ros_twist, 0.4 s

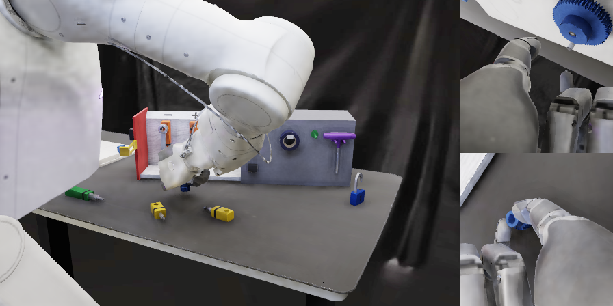R 369 -139 29, 79 32 -53, 37 -93 -1, 11, tips -39 -91 192, -38 -108 192, -23 -77 97, -3 -80 91, 15 -86 82. L 541 435 65, 31 -55 -78, 87 48 0, 41, tips -46 74 199, -44 123 199, -20 77 100, 0 78 93, 19 82 85. Camera -416 -695 397, 84 46 -29, 48 -87 0

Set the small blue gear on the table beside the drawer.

right_twist: {linear: {x: 0.003, y: 0.000, z: -0.021}, angular: {x: 0.03, y: -0.01, z: -0.01}}
right_gripper: {position: 0.000}
right_thumb: {thumb_x: 0.000, thumb_y: 0.000, thumb_z: 0.000}
right_index: {index_x: 0.000, index_y: 0.000, index_z: 0.000}
right_middle: {middle_x: 0.000, middle_y: 0.000, middle_z: 0.000}
right_ring: {ring_x: 0.000, ring_y: 0.000, ring_z: 0.000}
right_little: {little_x: 0.000, little_y: 0.000, little_z: 0.000}
left_twist: {linear: {x: 0.000, y: 0.000, z: 0.000}, angular: {x: 0.00, y: 0.00, z: 0.00}}
left_gripper: {position: 0.044}
left_thumb: {thumb_x: 0.000, thumb_y: 0.000, thumb_z: 0.000}
left_index: {index_x: 0.000, index_y: 0.000, index_z: 0.000}
left_middle: {middle_x: 0.000, middle_y: 0.000, middle_z: 0.000}
left_ring: {ring_x: 0.000, ring_y: 0.000, ring_z: 0.000}
left_little: {little_x: 0.000, little_y: 0.000, little_z: 0.000}
